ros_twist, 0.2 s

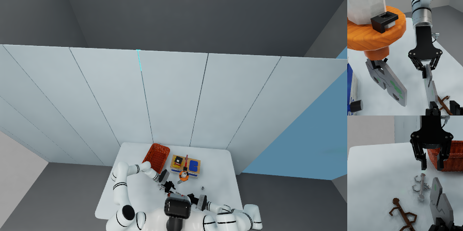R 204 -87 80, 31 80 -51, 93 -36 0, 5. L 240 13 131, -25 -66 -71, -93 36 0, 27. Camera -67 14 1340, 68 2 -73, 5 -100 2

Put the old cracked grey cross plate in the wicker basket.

right_twist: {linear: {x: 0.001, y: 0.000, z: 0.002}, angular: {x: 0.00, y: 0.00, z: 0.00}}
right_gripper: {position: 0.000}
left_twist: {linear: {x: -0.002, y: 0.001, z: -0.001}, angular: {x: 0.00, y: 0.00, z: 0.00}}
left_gripper: {position: 0.026}
